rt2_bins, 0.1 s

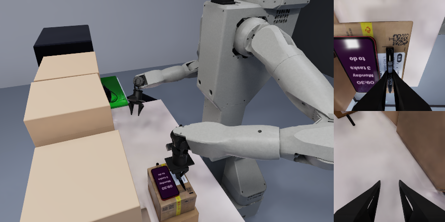R 464 -278 113, 31 53 -79, 87 -49 1, 44. L 405 319 177, 0 0 -100, -100 -1 0, 13. Camera 642 845 900, -27 -78 -56, -94 33 0

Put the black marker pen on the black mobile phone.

0 128 128 128 128 128 128 129 128 128 128 128 129 128 255
